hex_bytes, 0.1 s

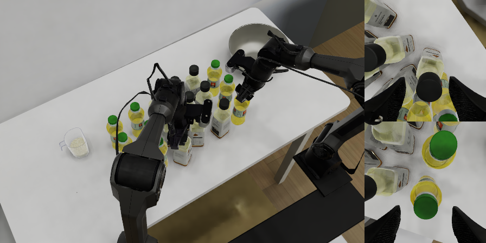R 198 978 697, -17 98 14, 62 0 79, 58. L 4 983 556, 14 99 3, -14 5 -99, 59. Camera 1150, 0 86 52, 100 0 0

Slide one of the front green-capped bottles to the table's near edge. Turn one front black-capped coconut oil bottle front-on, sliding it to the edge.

7F97FB8128008008006BE8008018157F17FB8026C8
